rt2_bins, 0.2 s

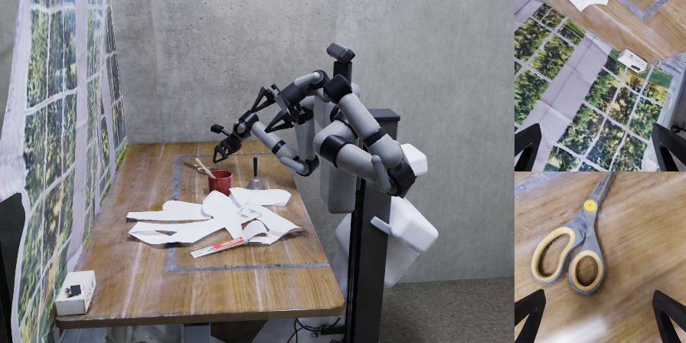R 365 -481 60, 55 -31 -77, -49 -87 0, 89. L 281 250 414, 79 0 -61, -33 85 -42, 89. Camera 469 1730 803, -11 -93 -34, -99 12 0

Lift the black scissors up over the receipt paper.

0 129 127 127 128 128 128 118 128 128 128 128 128 128 3
